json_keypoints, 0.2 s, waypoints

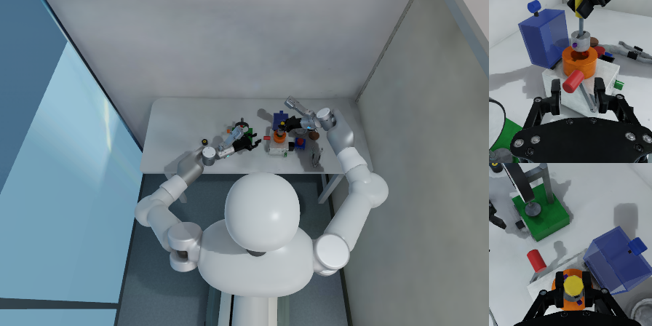R 641 -105 191, 35 65 -67, 88 -48 0, 19. L 575 18 157, 54 -83 -14, -84 -55 1, 33. Camera -165 26 1303, 46 3 -89, 7 -100 0
{"right": {"points": [598.6, -183.4, 272.3, 623.6, -96.1, 191.4, 657.7, -114.6, 191.3]}, "left": {"points": [509.6, 117.1, 174.3, 552.5, 3.2, 157.3, 597.0, 32.4, 157.0]}}

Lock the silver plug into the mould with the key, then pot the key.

{"right": {"points": [598.1, -183.2, 270.7, 629.5, -99.3, 189.9, 651.3, -111.2, 189.8]}, "left": {"points": [509.8, 117.2, 174.2, 553.0, 3.5, 157.3, 596.6, 32.1, 156.9]}}
